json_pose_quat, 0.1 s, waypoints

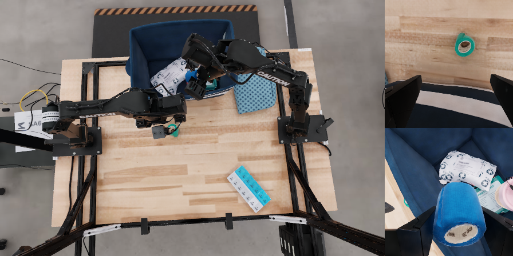R 155 -33 294, 19 42 -89, 86 -50 -5, 46. L 35 83 194, 3 -22 -98, -4 97 -22, 75. Camera -167 -6 1041, 19 -1 -98, -6 -100 0
{"right": {"position": [0.155, -0.033, 0.294], "rotation": [0.138, -0.846, -0.479, -0.191], "gripper": 0.046}, "left": {"position": [0.035, 0.083, 0.194], "rotation": [0.013, -0.021, 0.994, -0.111], "gripper": 0.075}}

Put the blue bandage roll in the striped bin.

{"right": {"position": [0.184, -0.035, 0.251], "rotation": [0.132, -0.936, -0.303, -0.121], "gripper": 0.002}, "left": {"position": [0.026, 0.075, 0.129], "rotation": [0.000, -0.048, 0.999, -0.013], "gripper": 0.074}}
